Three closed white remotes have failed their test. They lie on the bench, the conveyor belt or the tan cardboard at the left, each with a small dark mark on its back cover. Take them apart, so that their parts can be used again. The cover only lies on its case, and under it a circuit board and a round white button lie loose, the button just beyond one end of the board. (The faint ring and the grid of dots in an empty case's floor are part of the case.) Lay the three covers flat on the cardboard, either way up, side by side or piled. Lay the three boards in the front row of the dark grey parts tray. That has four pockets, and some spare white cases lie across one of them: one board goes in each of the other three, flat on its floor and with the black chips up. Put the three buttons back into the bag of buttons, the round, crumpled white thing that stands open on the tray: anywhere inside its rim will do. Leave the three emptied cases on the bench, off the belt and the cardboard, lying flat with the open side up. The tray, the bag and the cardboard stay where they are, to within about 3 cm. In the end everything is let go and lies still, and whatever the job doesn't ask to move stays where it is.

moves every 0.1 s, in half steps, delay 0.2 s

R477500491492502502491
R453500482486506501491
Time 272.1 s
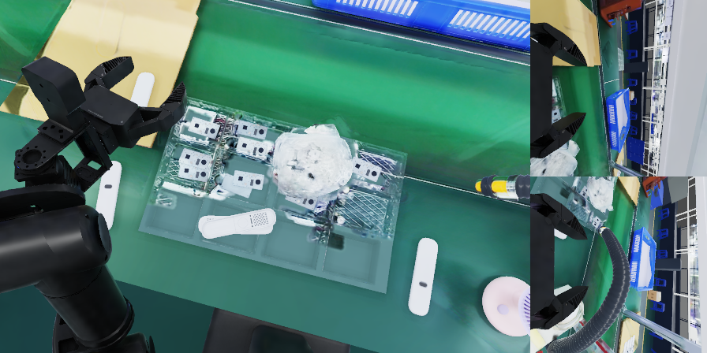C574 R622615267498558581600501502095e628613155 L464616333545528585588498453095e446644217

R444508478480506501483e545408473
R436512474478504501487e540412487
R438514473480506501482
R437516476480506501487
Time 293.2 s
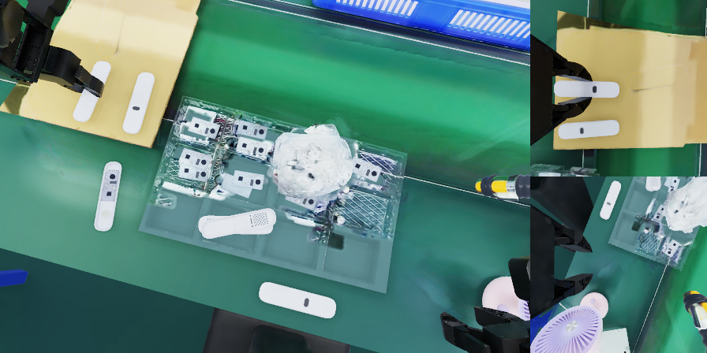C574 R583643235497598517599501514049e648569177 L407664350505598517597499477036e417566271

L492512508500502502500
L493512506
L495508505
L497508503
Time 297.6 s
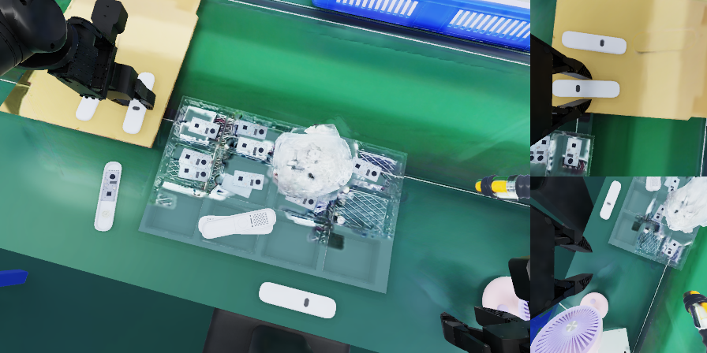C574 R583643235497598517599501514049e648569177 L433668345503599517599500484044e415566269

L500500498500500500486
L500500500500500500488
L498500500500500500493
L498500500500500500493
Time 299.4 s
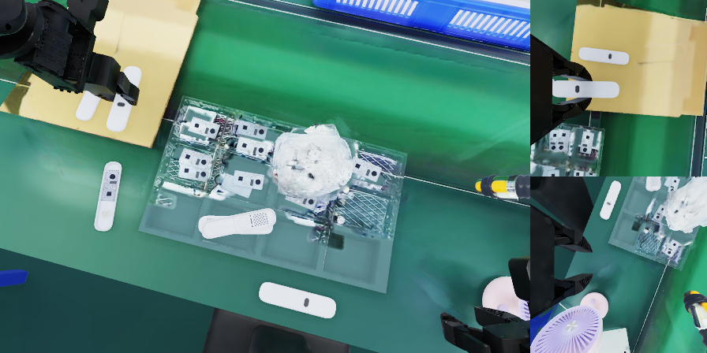C574 R583643235497598517599501514049e648569177 L430656341503599517599500484036e410562264

L465508447
L462510445
L462508445
L465508447502498500490
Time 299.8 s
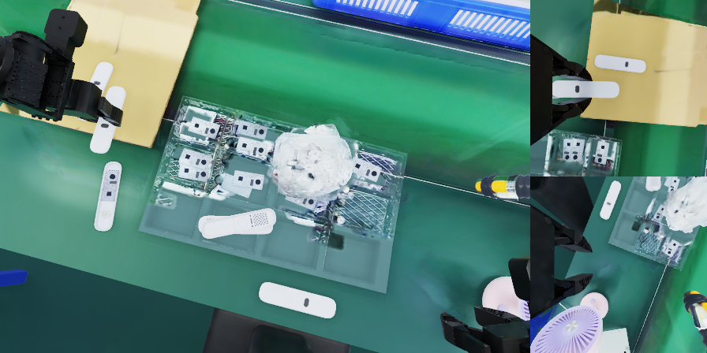C574 R583643235497598517599501514049e648569177 L421659328502599517599501485036e399566252

L465506449
L465508449
L466508451500498498490
L467510448
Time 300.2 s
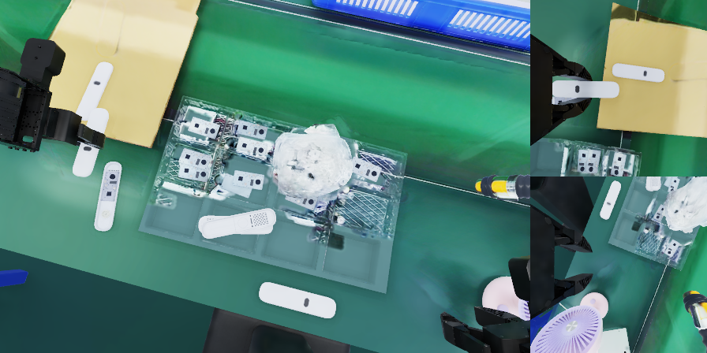C574 R583643235497598517599501514049e648569177 L412661316502599517599501486036e392572239

L466512451
L471518453
L477518462
L483516471502498500490
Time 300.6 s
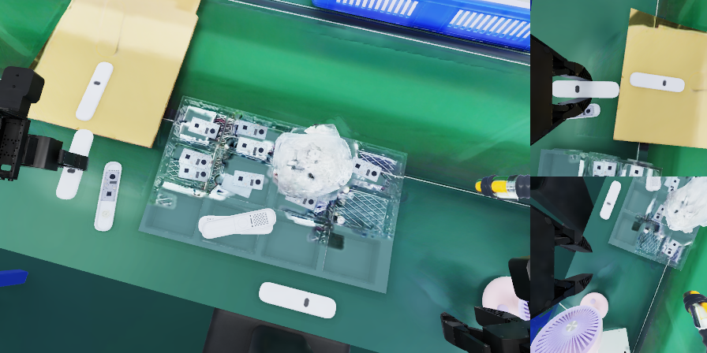C574 R583643235497598517599501514049e648569177 L405664306502599516599500487036e389578228

L490518484
L494522491
L497522495
L497520495
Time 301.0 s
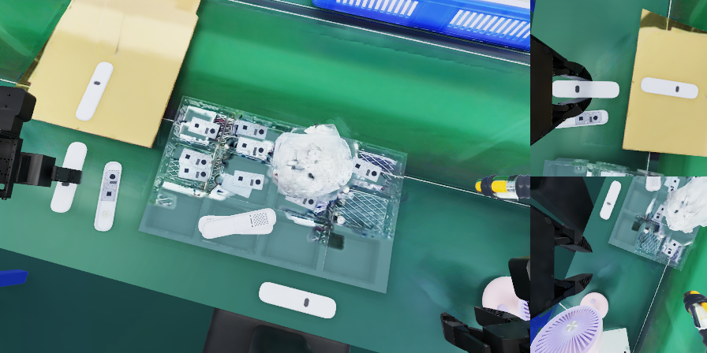C574 R583643235497598517599501514049e648569177 L401667301502598517599500488036e388581222

L499516494
L499512494
L500508498
L502508500e499488502
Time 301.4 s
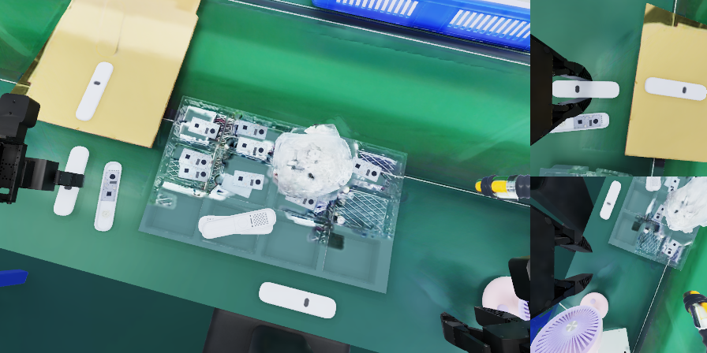C574 R583643235497598517599501514049e648569177 L400671300502598517599500488036e388582221

L500506500500500500514e499488502
L501502498500500500513
L500500502500500500511
L500498502500500500505
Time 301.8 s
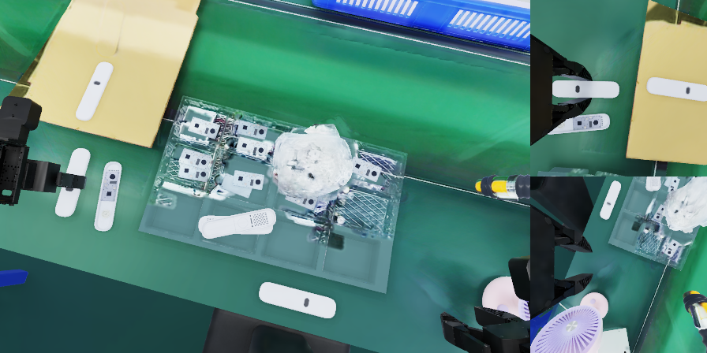C574 R583643235497598517599501514049e648569177 L400673299502599517599500488037e387581221

hold
hold
hold
hold
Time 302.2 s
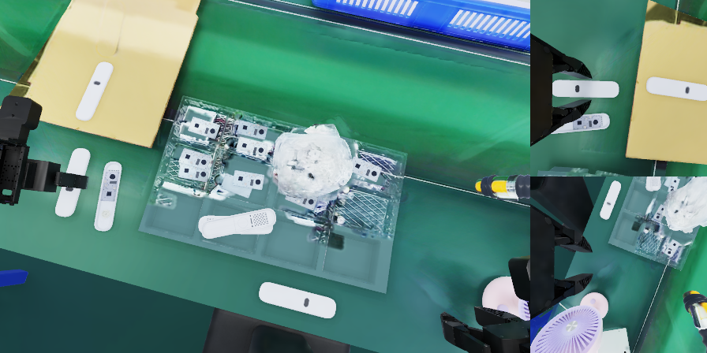C574 R583643235497598517599501514049e648569177 L401673299502598517599500488048e387581221

L500494500
L500488500
L500492502
hold
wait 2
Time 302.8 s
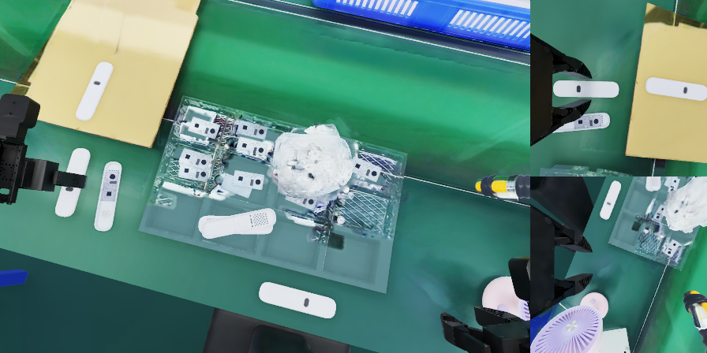C574 R583643235497598517599501514049e648569177 L400671299502599517599500488048e387581221

L500500500
L501500498
L501500498500500500494
L502500500500502500494
L500500500500502500488
L500500500500500500488
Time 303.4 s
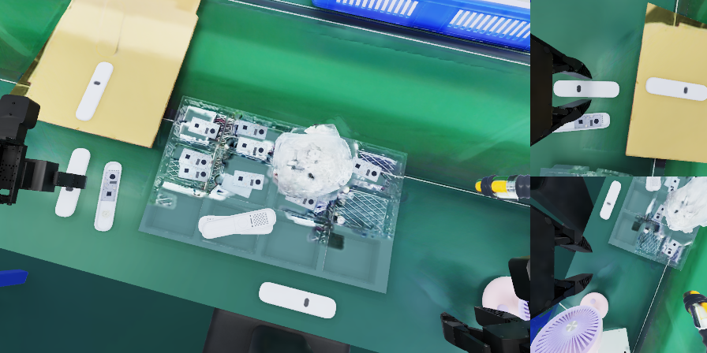C574 R583643235497598517599501514049e648569177 L401671299502599517599500488046e387581221

L500500500500500500488
L500500500500500500488
L500500500500500500488
L500500500500500500494
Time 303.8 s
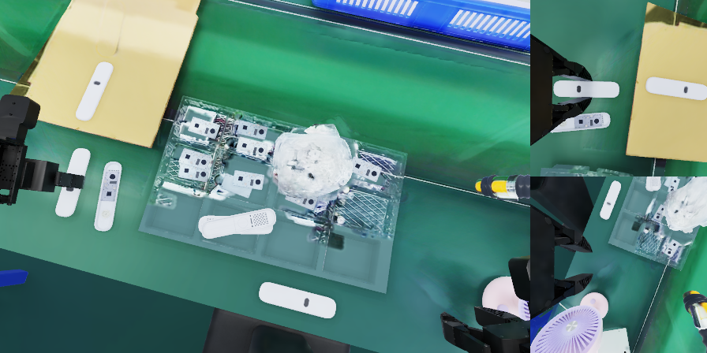C574 R583643235497598517599501514049e648569177 L401671299502599517599500488036e387581221

L500500500500500500494
L500488500500500500494
L500476500500500500504
L520448499
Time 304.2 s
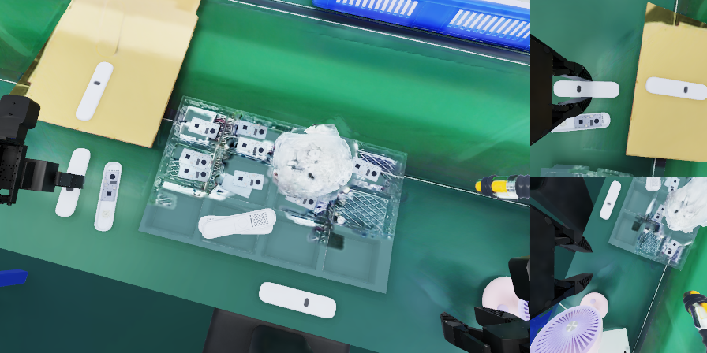C574 R583643235497598517599501514049e648569177 L401671299502599517599500488036e387581221

L540426497
L527448502
L505484503
hold
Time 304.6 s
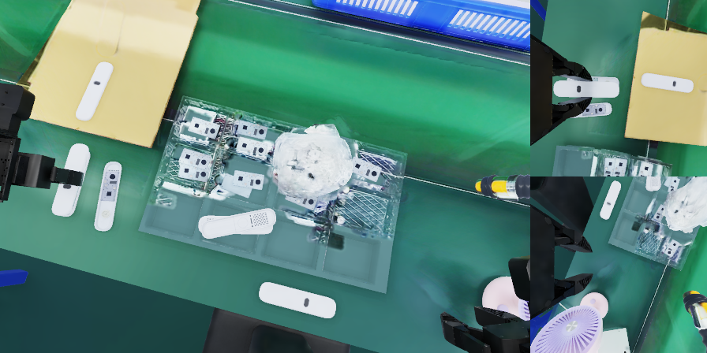C574 R583643235497598517599501514049e648569177 L405661298502599517599500488036e387580221

hold
L507502523
L513502546500504500500
L519502561
L515504564500504500500
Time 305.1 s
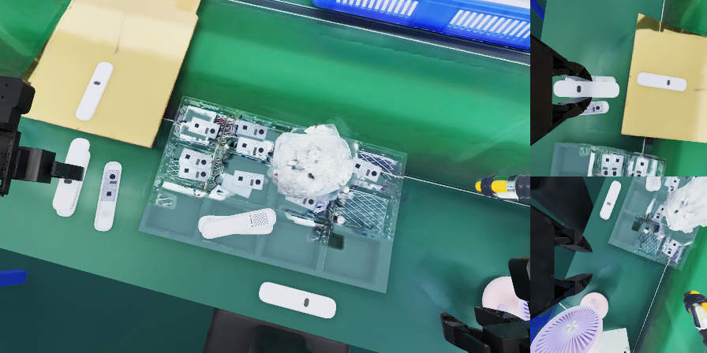C574 R583643235497598517599501514049e648569177 L407660302502598517599500487036e388579224

L517506564
L515506562499504502500
L515506562
L513506565499504502500
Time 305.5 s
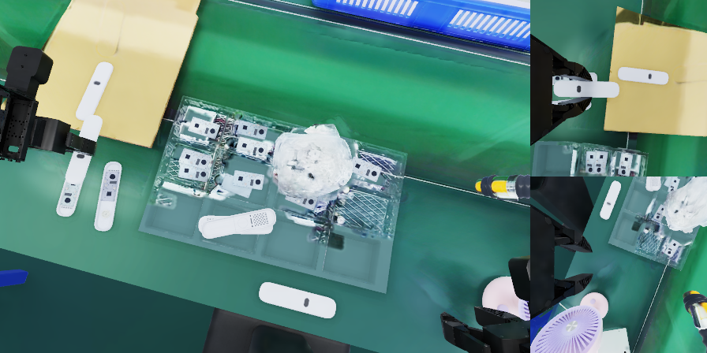C574 R583643235497598517599501514049e648569177 L411660315503598518599500484036e391573237

L513506563
L515506564500504500500
L515508564
L513508563499502502500
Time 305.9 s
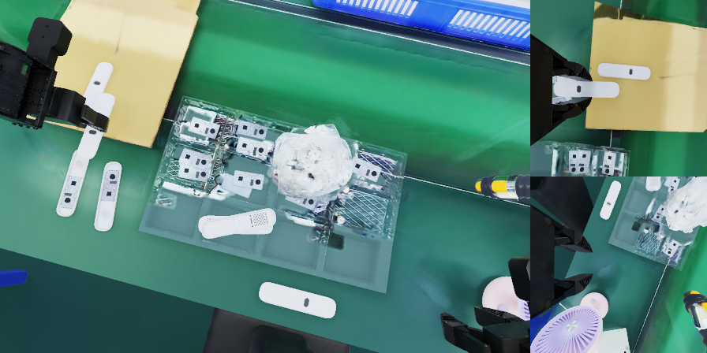C574 R583643235497598517599501514049e648569177 L414660327503598517598500481036e397567250

L504506536
L503508532500502502500
L504512536
L509510539
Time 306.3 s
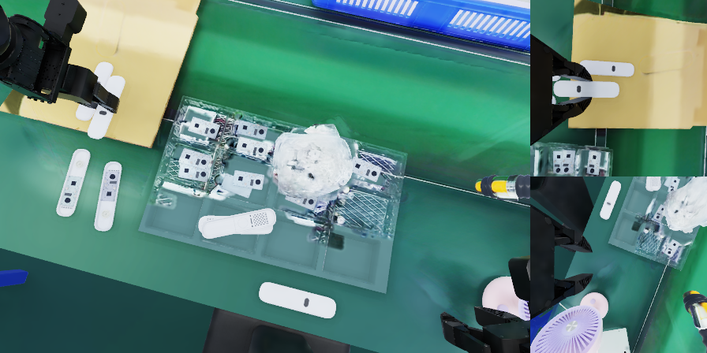C574 R583643235497598517599501514049e648569177 L418661340504598517598500478036e407565262

L501510522499502502500
L499514515
L501516512
L501518512
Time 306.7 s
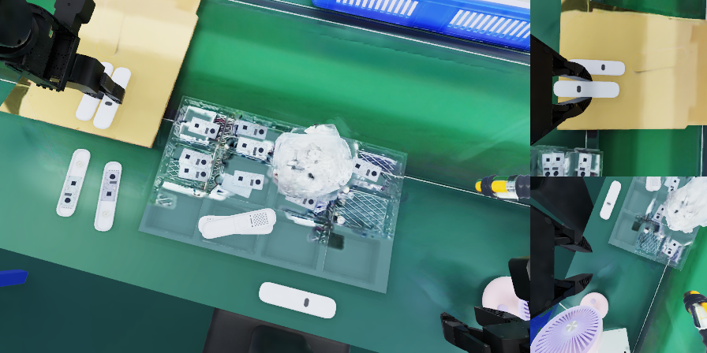C574 R583643235497598517599501514049e648569177 L420663346504598517597500477036e413565267

L500514510
L500512508
L500512508500502500500
L500512508
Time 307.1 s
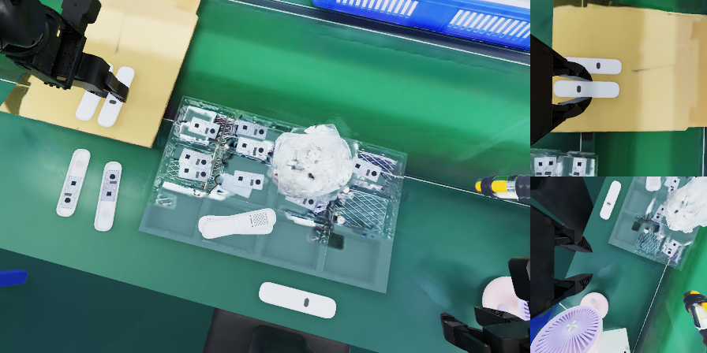C574 R583643235497598517599501514049e648569177 L420666348504599517597500476036e416567270

L499510504
L498510500
L498506499500500500514
L498502500500500500512
